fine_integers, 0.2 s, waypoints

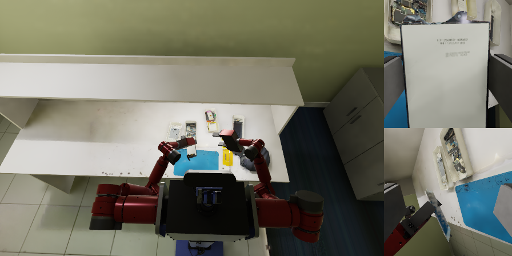R 471 -93 202, 41 72 -56, -29 -48 -83, 78. L 458 83 161, 46 -49 -74, 3 -83 56, 70. Camera -160 43 1329, 53 2 -85, 3 -100 -1
47099,-9293,20225,-21083,5704,-2858,7785,45785,8253,16065,24859,2201,5962,7019

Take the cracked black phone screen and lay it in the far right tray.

47272,-7653,21895,-19606,6139,-2719,7797,47023,7741,18840,23427,3578,5754,6570
